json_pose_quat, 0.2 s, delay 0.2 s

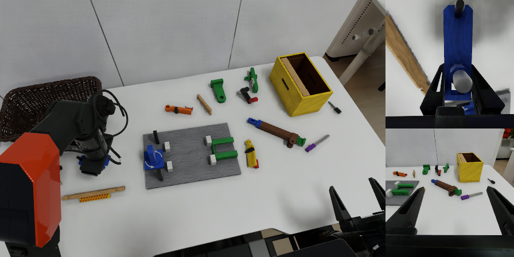R 113 -335 158, 100 -3 5, -3 -100 -2, 92. L 351 239 40, 6 12 -99, 93 -36 1, 30. Camera 43 44 671, 49 -11 -86, -22 -98 0
{"right": {"position": [0.113, -0.335, 0.158], "rotation": [0.005, 0.687, -0.016, 0.726], "gripper": 0.092}, "left": {"position": [0.351, 0.239, 0.040], "rotation": [0.033, -0.823, -0.564, -0.059], "gripper": 0.030}}

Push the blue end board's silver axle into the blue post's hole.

{"left": {"position": [0.359, 0.232, 0.117], "rotation": [-0.038, -0.822, -0.556, -0.113], "gripper": 0.018}}
